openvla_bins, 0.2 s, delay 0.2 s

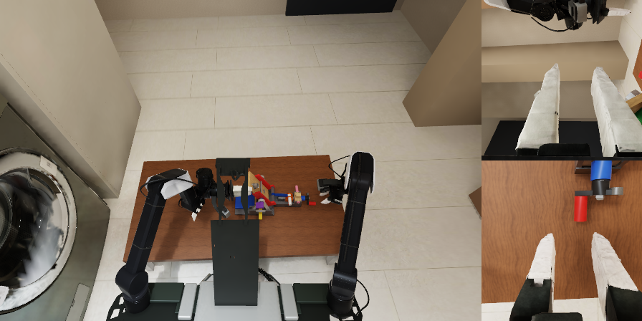R 357 163 1167, -48 48 73, 3 -83 56, 30. L 27 121 1051, 100 2 -8, 6 50 86, 29. Camera 1455, -2 -57 -82

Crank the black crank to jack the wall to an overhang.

128 128 128 128 128 128 77 128 128 128 128 128 128 74
